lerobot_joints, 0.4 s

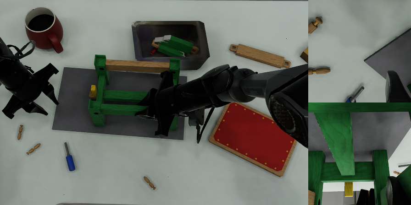R joints 31 142 -77 89 33 46, 336 57 88, 5 68 -73, -100 7 -1, 14. L joints 7 135 -72 -26 41 -20, 357 276 64, -7 -32 -95, 73 -66 17, 27. Camera -23 23 955, 40 1 -92, 2 -100 0
{"right_j1.pos": 30.6, "right_j2.pos": 142.5, "right_j3.pos": -76.6, "right_j4.pos": 88.8, "right_j5.pos": 32.7, "right_j6.pos": 45.7, "right_grip.pos": 14, "left_j1.pos": 6.8, "left_j2.pos": 134.7, "left_j3.pos": -72.0, "left_j4.pos": -25.8, "left_j5.pos": 41.3, "left_j6.pos": -19.7, "left_grip.pos": 27}

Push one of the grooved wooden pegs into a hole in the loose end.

{"right_j1.pos": 30.2, "right_j2.pos": 142.9, "right_j3.pos": -76.2, "right_j4.pos": 88.6, "right_j5.pos": 32.7, "right_j6.pos": 45.6, "right_grip.pos": 0, "left_j1.pos": 5.9, "left_j2.pos": 131.9, "left_j3.pos": -65.5, "left_j4.pos": -13.1, "left_j5.pos": 33.0, "left_j6.pos": -10.9, "left_grip.pos": 28}
